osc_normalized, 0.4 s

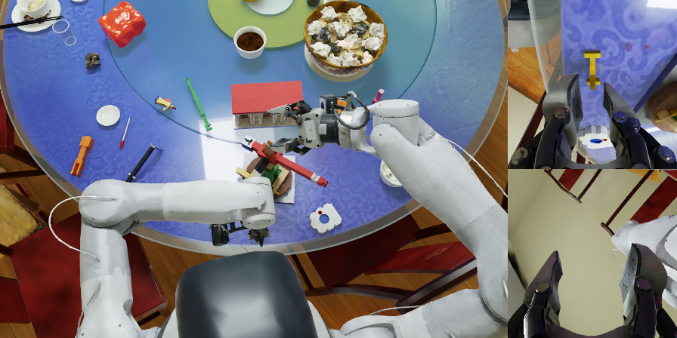R 438 -50 392, 22 89 -40, -76 -10 -64, 64. L 300 -19 46, -2 0 -100, 98 18 -1, 21. Camera 58 -22 1139, 36 1 -93, 1 -100 -1

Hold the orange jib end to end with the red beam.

[0.000, 0.000, 0.000, 0.000, 0.000, 0.000, -0.03, 0.230, 0.150, 0.044, 0.063, -0.205, -0.022, 0.66]
